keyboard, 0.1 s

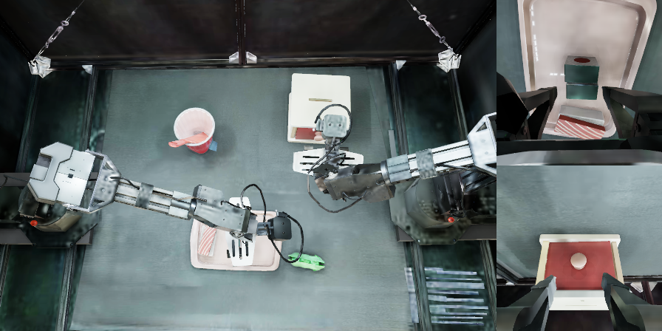R 167 919 351, 4 76 64, -100 0 6, 46. L -41 987 153, -4 100 1, 6 1 -100, 54. Camera 1031, -1 95 32, 100 1 0

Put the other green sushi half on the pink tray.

R> x1 L> a11 r17 w2
